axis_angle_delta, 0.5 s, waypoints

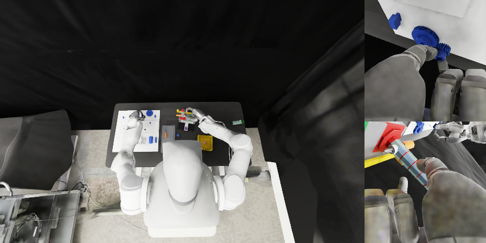R 563 -36 145, 16 82 -55, -98 20 2, 30, tips -42 -75 198, -39 -112 197, -19 -77 100, 0 -79 94, 19 -84 81. L 598 341 63, 31 -29 -91, 69 72 0, 8, tips -37 90 190, -38 106 193, -17 76 101, 2 78 95, 22 81 85. Camera 48 -4 1268, 37 0 -93, -1 -100 -1

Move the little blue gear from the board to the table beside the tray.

right position: 0.0 0.0 0.0; rotation: -0.89 -0.24 -0.40 0.7; gripper: 3.3; index: 0.0 0.1 0.0; ring: 0.0 0.0 0.0
left position: -5.9 -19.8 4.6; rotation: -0.80 -0.01 -0.60 40.5; gripper: 0.0; thumb: 0.0 -0.1 0.0; index: 0.0 0.0 0.0
